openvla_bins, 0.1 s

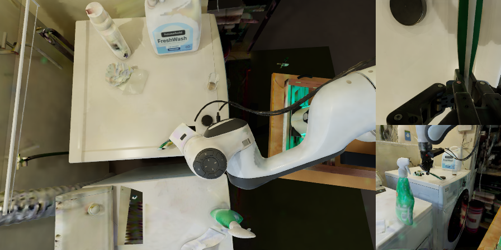R 10 65 703, -10 -4 99, 5 100 5, 10. Camera 836, 0 -17 -99

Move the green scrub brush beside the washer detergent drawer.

128 128 128 128 128 128 0
